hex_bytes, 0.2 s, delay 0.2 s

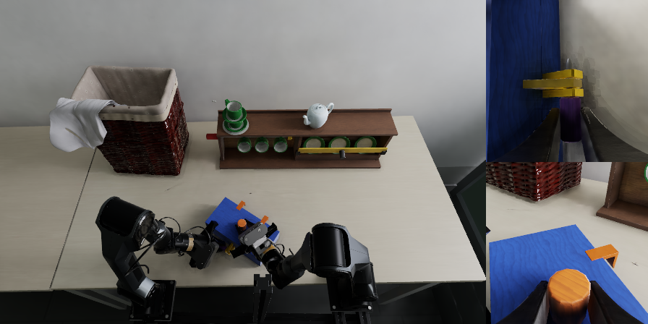R -27 906 352, -51 34 79, 84 0 54, 29. L -104 970 306, 68 72 14, -48 57 -67, 15. Camera 998, -2 83 55, 100 3 0

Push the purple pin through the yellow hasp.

7F58047FC7F37E97CDD1B7FB8028038027F97FBFFF
